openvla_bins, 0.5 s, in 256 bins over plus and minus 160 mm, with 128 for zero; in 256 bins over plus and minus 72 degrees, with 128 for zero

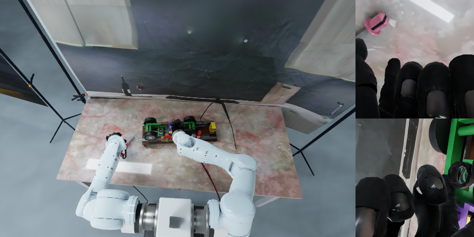R 29 66 1261, 50 8 86, 60 69 -40, 21, tips -28 -123 202, -4 -156 187, -6 -127 125, 12 -123 117, 18 -112 91. L -375 155 1313, 39 28 88, -81 -34 47, 34, tips -13 125 212, 6 157 201, 4 121 123, 13 120 110, 29 119 94. Camera 1274, 0 -54 -84

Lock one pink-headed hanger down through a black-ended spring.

128 127 128 128 128 128 0 128 128 128 128 128 128 128 128 128 128 128 128 128 128 128 130 137 133 167 122 132 92 128 128 128 128 128 128 128 128 128 128 128 128 128 128 128
